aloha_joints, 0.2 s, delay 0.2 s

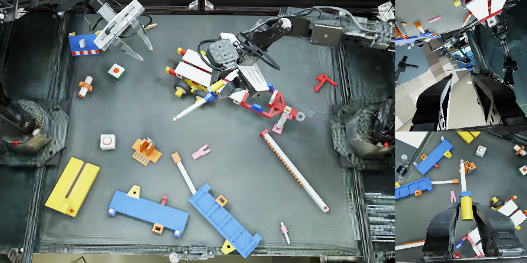R joints -15 -7 13 32 56 -54, 14 -34 252, -30 57 -77, 88 47 0, 17. L joints 61 10 27 -69 88 -29, 155 142 189, -64 -71 -29, 62 -71 35, 27. Camera -362 5 993, 35 0 -93, 1 -100 0
[1.057, 0.181, 0.472, -1.212, 1.536, -0.513, 0.45, -0.260, -0.115, 0.221, 0.555, 0.972, -0.935, 0.29]

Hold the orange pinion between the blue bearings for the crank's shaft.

[1.160, 0.135, 0.521, -1.144, 1.517, -0.150, 0.47, -0.260, -0.115, 0.221, 0.555, 0.972, -0.935, 0.00]
